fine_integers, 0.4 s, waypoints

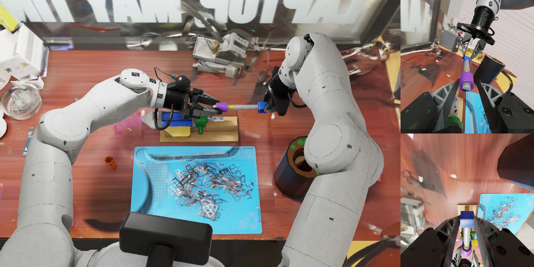R 554 -160 158, -6 26 -96, -98 -18 1, 26. L 529 -23 158, 8 -97 -24, -90 -17 40, 40. Camera 0 -62 1121, 41 7 -91, 17 -98 0
55355,-15988,15817,-22742,18942,3170,2589,52903,-2323,15825,16359,-9655,8552,3999

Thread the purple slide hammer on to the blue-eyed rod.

55356,-15996,15812,-22760,18926,3174,0,52537,975,18139,16321,-9720,8577,5246
